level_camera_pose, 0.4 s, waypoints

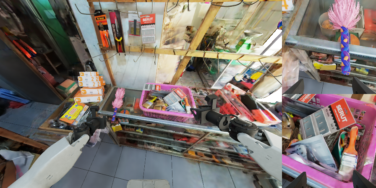R 310 433 304, -21 51 83, 97 0 24, 53. L -273 548 314, -1 64 77, 100 0 1, 57. Base. Head 0 46. Camera 678, -1 71 70, 100 1 0
R578608326479551583597500524053 L432637328499564577600500501057 B500500500 E500500

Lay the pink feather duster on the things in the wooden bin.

R578608326479551583597500524054 B513485502
